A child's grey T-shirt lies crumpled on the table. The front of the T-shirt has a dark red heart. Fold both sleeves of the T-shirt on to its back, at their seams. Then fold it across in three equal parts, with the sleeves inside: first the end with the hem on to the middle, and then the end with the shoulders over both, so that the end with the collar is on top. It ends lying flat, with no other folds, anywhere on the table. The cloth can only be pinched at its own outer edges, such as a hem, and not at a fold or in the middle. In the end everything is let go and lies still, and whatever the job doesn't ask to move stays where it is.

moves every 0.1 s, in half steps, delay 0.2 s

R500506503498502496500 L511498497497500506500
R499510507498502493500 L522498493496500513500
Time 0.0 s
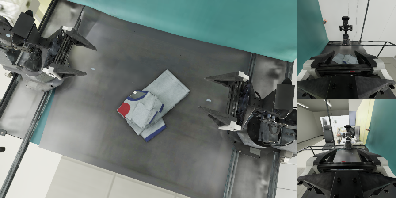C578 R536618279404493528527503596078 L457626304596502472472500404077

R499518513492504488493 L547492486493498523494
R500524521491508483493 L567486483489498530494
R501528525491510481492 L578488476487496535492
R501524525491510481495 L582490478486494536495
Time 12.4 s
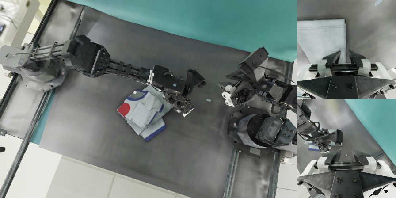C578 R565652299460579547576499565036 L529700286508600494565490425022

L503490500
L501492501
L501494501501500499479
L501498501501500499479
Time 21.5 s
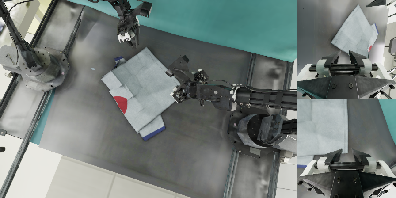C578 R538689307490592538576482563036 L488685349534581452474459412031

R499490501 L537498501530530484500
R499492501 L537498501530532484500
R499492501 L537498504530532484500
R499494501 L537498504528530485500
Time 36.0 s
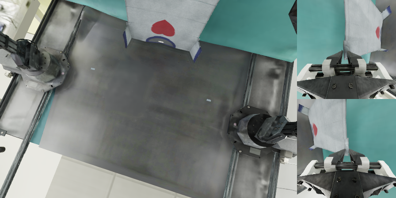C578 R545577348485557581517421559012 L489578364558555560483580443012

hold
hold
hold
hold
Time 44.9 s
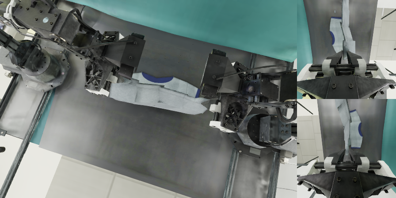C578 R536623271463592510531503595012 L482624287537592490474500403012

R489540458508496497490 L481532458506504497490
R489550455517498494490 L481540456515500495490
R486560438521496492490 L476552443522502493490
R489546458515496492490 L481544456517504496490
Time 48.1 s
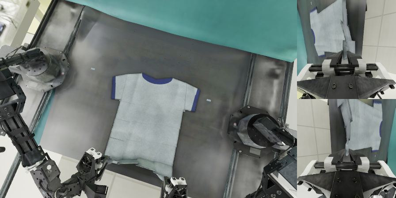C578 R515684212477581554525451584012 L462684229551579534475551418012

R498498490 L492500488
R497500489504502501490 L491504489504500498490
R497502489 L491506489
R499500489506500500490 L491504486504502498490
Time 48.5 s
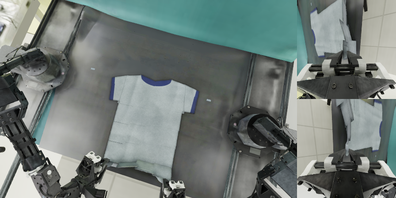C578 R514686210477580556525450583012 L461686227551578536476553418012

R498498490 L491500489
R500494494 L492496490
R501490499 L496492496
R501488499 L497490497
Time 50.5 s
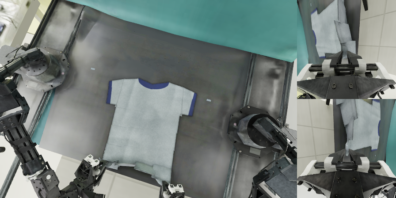C578 R514687209477578558524447581012 L460687225552577537476555420012

hold
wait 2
R500494500499498501490 L500490497499498501490
R500486500497496503490 L498482493497496503490
R499478499492492506490 L496468480492492506490
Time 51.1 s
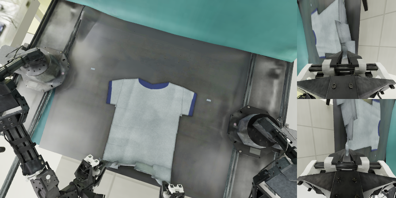C578 R514686208477579557524448582012 L460687225552577537476555420012

R501476499490488508490 L494458471489488509490
R502486491486482506490 L492472458485484508490
R502498489485480502490 L494494454483480506490
R505508491489484501490 L496516466489486506490
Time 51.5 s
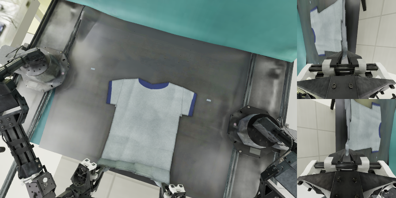C578 R513681207469581550523455586012 L459679220547582534480547414012

R505516494491488498490 L496530475493490505490
R504518496493490496490 L496536478496490502490
R503520497494490495490 L496540480497492500490
R503520500496492496490 L495536482497494500490
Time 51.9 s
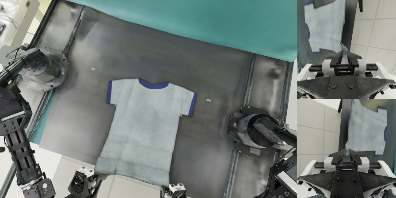C578 R513682205465584541516462591012 L458679214543585531487540409012

R503518503498494496490 L495534482499496501490
R503514506 L495528487
R502514507498498496490 L495528490500498500490
R502516507498496496490 L495528490500496500490
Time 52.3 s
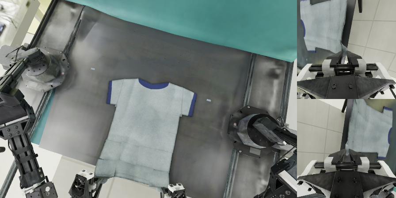C578 R513683203464585537512465593012 L458682211543585530490537408012

R502518507498496496490 L497532489499496501490
R502516507 L495530490
R502514510 L497526494
R502512510 L497522497
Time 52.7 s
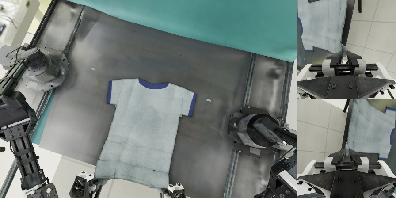C578 R513685202463586535510467594012 L457683210542586529492536407012

R501510511 L496520499
R501510511 L497520500
R501510511 L497520500
R502508507 L496520499
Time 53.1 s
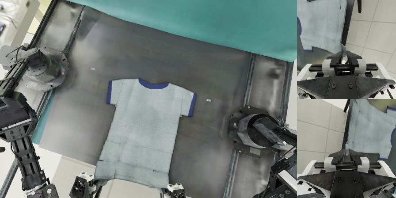C578 R513685203464586535510467594012 L457684209542586529492535407012

R503506503 L499514501
R503504500 L499510499
L500506500
hold
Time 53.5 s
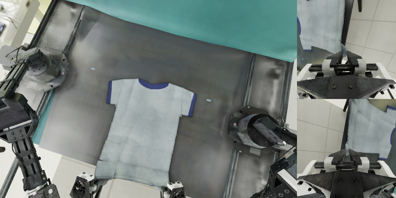C578 R513686204464587535510466594012 L457686209542586530492536407012

hold
hold
hold
R500502500499500499514 L500500500500500500514
R501502499499498499508 L500500500500498500507
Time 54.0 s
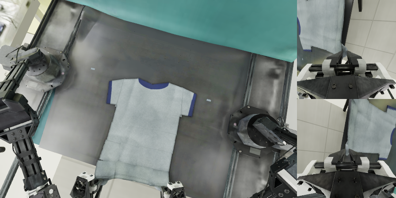C578 R513686204464587535510466594012 L457686209542586530492536407012

hold
hold
hold
hold
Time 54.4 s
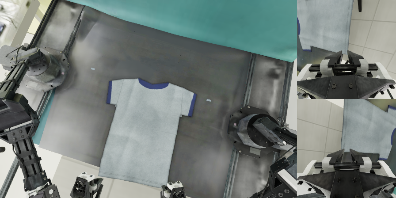C578 R513686204464587534509467594019 L457686209542586530492536407019

hold
R500488497500500500513 L500492500500500500513
R501478499500500500513 L497486500500500500513
R507460504499506501507 L496468504500498500508
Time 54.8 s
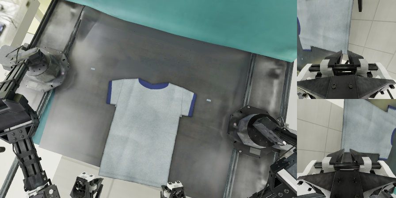C578 R513686204465587534509466594024 L457686209541586530493536407024

R510440507494512503500 L492448509497494500500
R517448523490524502500 L494448530492482500500
R519464542486534504500 L498450550487472499500
R524482560486542504500 L503466568486466501500
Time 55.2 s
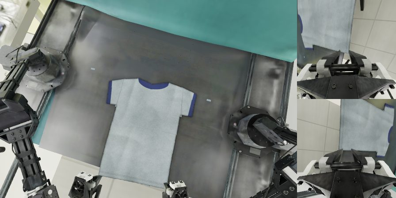C578 R516680206468588536514467593031 L455682211539586532497536407031

R527490565487544502500 L508478577486462504500
R530494565489544501500 L512484582486460504500
R531496564489542501500 L511486583486460504500
R530496565489542501500 L505488583487460502500
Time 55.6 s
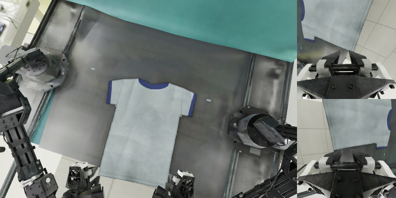C578 R520679217476590536538475589031 L454680222531589533517529406031

R530496562486542501500 L504490582489460503500
R530498562486544501500 L504490582487460505500
R531500564486544501500 L504492582487460505500
R530500562489542501500 L504492585487460505500
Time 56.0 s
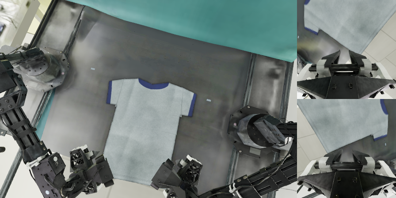C578 R525678228485593534561481577031 L455679235522592533540523411031

R530500562489542501500 L503496583489460503500
R530504562487542499500 L501500582489462503500
R530510562487542499500 L501504582489460503500
R530514562487544499500 L498510582487460505500
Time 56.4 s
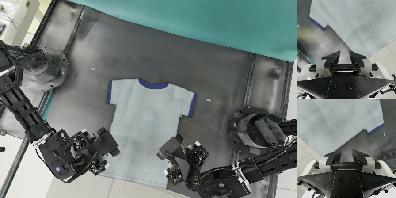C578 R531678240493595530579487560031 L455679248513594530560517422031

R530520562487544499500 L498516585487460505500
R530522562487542499500 L500520584487460505500
R531524561489542501500 L498524582487460505500
R533524562487544499500 L497524584489460506500
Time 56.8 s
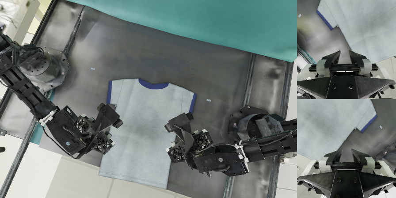C578 R536681251500597523592491539031 L455681261505597525577512437031

R531524561487544499500 L497524584489460506500
R528524561487544499500 L495524582490460505500
R531524561487542499500 L494526581490458505500
R530524559487542499500 L492528580489460506500
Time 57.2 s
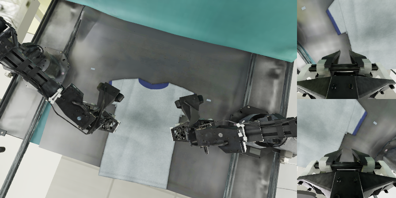C578 R541684263504599515599493514031 L456684275498598518589510456031

R528522552489538498500 L492524574489464506500
R522518536491528498500 L493520556492472506500
R517516529491522498500 L491518546495478506500
R515516525493518499500 L489518542495480506500
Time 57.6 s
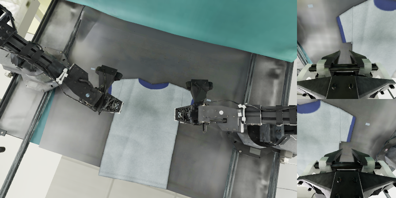C578 R545687273506599508599494490031 L456687286494599511597509476031

R515518525494518497500 L489516539496480504500
R512516519494514497500 L492516536496484504500
R512516514494512495500 L490514529496486504500
R512516508494508495500 L491512522499490504500
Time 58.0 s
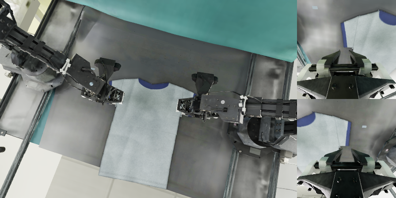C578 R547688277506600504598495480031 L456688291492599507599509485031

R510516507494506495500 L490512520499492504500
R510516507496508496500 L490512520499492504500
R510516509496510496500 L490514523497490506500
R512514511496508496500 L490514523497490506500
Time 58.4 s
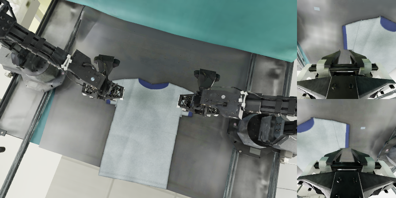C578 R548689280506600502597495475031 L456689294492600505599509490031

R510514504497506494500 L488512519499494504500
R507512498497502494500 L489508512
R504512496497500494500 L490508508
R504512496 L489508506
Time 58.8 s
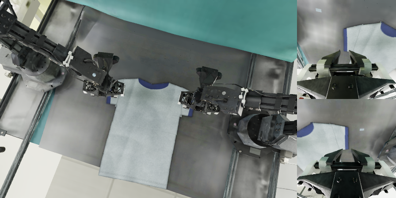C578 R549689281506600501596495472031 L456690296492600504599509494031

R504512496 L489508506
R504510496 L488510508
R503508497 L492506506
R503504497 L496504504
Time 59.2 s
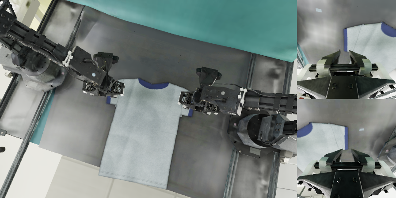C578 R549690281507600500596493471031 L456690296491600504599509493031

L497504503
hold
hold
hold
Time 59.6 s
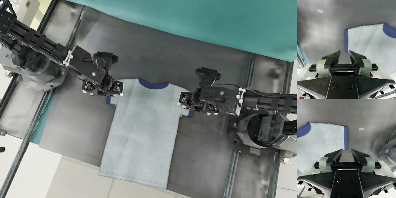C578 R550690281508600500595492471031 L455690297490599504599510494031

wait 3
R500514506 L499516501
R501526511 L500528503
R502532515 L502532504
R503520511 L502520504
R503518508 L499518504
R503518506 L499518504
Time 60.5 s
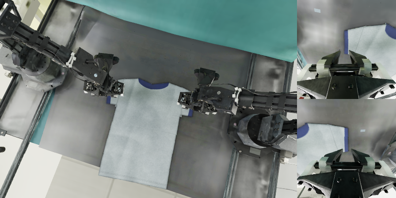C578 R549695282508600500596492471031 L455695297490599504599510494031

R503518506 L500520503
R503518506 L499520501
R503518506 L499520501
R505512507 L499514501
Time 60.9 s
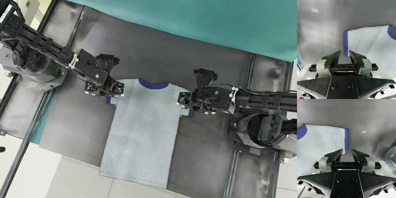C578 R549697283508600500596492472031 L455697297490599504599510494031

R503510506 L499512501
R504510504 L499510501
R503508503 L499508501
R503504503 L499504501
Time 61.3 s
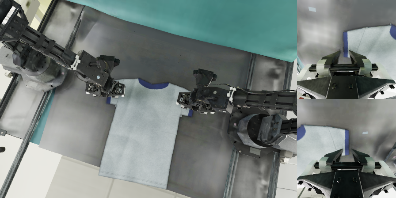C578 R549699283508600500596492472031 L455699297490599504599510494031

R504502501500500500489 L499504501500502500489
R504502501500500500489 L499504501500502503489
R503502503500500500494 L500502500500500500494
hold
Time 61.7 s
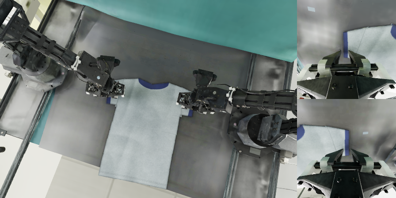C578 R550700283508600500596492472022 L455700298490599504599510493022

hold
hold
R500500500500500500479 L500500500501500501479
R501500499500500500479 L500500500501500501479
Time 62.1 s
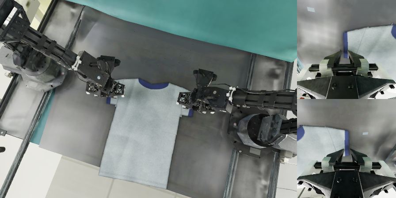C578 R550700283508600500596492471021 L455700298490599503599510493021

R500500500500500500489 L501498499500500500489
R500500500500500500489 L501500499500500500489
R499500501500500500489 L501500499500500500489
hold
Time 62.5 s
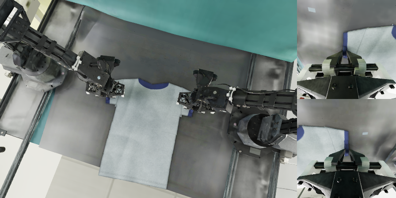C578 R550700283508600499596492472012 L455700298489599504599511493012

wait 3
L510484498501500501490
L514470496504502501490
L529452494509504505490
L539438490510508509490
L538444488510508509490
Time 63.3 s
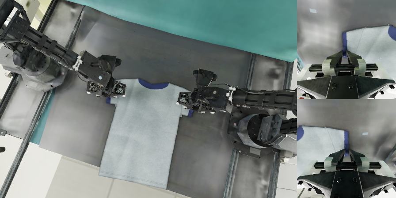C578 R550700283508600499596492471012 L458696298487599506599513494012

L547456486511510518490
L559464483510514525490
L547474486508512521490
L553490486507512525490
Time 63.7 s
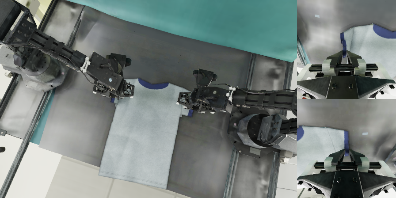C578 R550700283508600499596492471012 L466688296477596514596524490012

L566502487504512531490
L548502492503508524490
L542512495501506523514
L546524494501508525500
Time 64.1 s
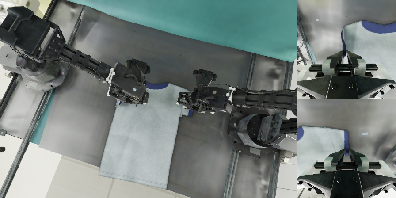C578 R550700283508600500596492472012 L475688293462591519590541484012

L538518494500506521517
L525504496499504513508
L512470492497500500505
L508446488497500494500
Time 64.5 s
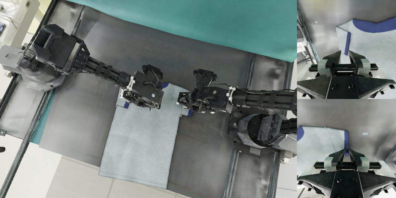C578 R550700283508600500596492471012 L481693292451585521583552482030

R497492500 L489438468492496482500
R492484500504498498490 L474434452489494468500
R479462502507496493490 L456442436485494460500
R466440502509494487490 L446456429484496458500
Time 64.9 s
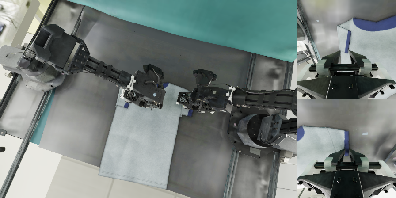C578 R550699284509600500595491472012 L480687289456588517587546483031

R469448499508494491490 L459468450487498469500
R459454498506492484490 L461472454487496472500
R446454503505490477490 L455472451487494469500
R450462501503490479490 L462472455489496471500
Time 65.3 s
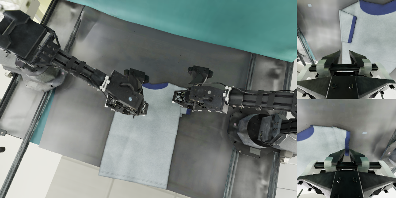C578 R544691285516599505595485474012 L473684279474596510595528484031

R445480501499490475490 L460474442489506474500
R432490506497488468490 L463480437489512474500
R450496501497490476490 L472482453492510479500
R453510498495490476490 L480488447495520485500
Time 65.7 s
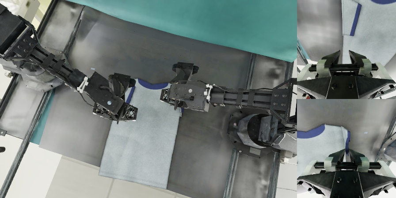C578 R534687287533594505593469479012 L467682270489599505598511483031

R445524501493488472490 L487492437495530487500
R459518501493490478490 L490492448495526490500
R471514496495492485490 L490496440497530492500
R476508497497494489490 L493498437498532490500
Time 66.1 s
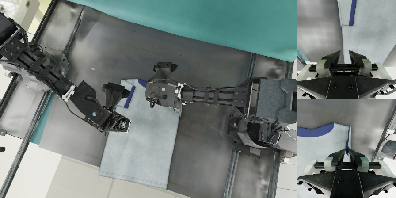C578 R526691288547588504588454486012 L463681261497600503595504470031

R480506495498496490490 L494498444498528490500
R487500494 L495498446497526492500
R493494493 L496498453497522492500
R495492493 L498496458498520493500
